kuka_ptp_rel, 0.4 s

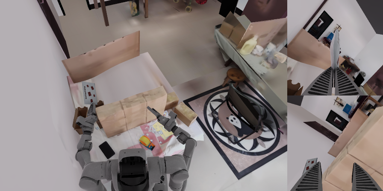R joints -69 -1 33 -134 86 -70 0, 483 -141 461, 78 62 -7, 27 -45 -85, 85. L joints 76 -4 -30 -144 -57 39 0, 541 319 498, 100 -7 -1, -5 -78 63, 3. Camera -174 -43 1602, 57 -3 -82, -7 -100 -1

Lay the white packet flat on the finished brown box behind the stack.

R: PTP_REL {A1 4.59, A2 -4.77, A3 -6.43, A4 10.57, A5 16.16, A6 4.34, A7 -8.28}
R: GRIP(72.8)
L: PTP_REL {A1 -2.58, A2 -2.11, A3 0.59, A4 -1.63, A5 -22.97, A6 12.25, A7 11.71}
L: GRIP(0.0)
